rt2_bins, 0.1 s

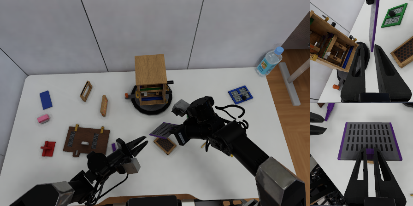R 296 -82 170, 28 60 -75, 66 -68 -31, 12. L 264 23 153, 58 -81 -13, -65 -35 -68, 17. Camera 72 -12 879, 42 -1 -91, -5 -100 -1

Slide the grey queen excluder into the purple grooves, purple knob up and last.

0 131 130 127 128 119 119 255 130 140 129 123 135 138 210
